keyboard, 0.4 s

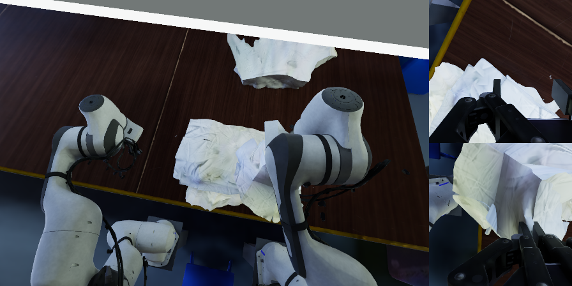R 237 642 194, 3 100 -6, 9 5 99, 9. L -338 822 333, 3 100 2, -36 -1 93, 63. Camera 1218, 0 92 39, 100 0 0

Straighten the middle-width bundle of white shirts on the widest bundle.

R> s1 x9 L> d1 x1
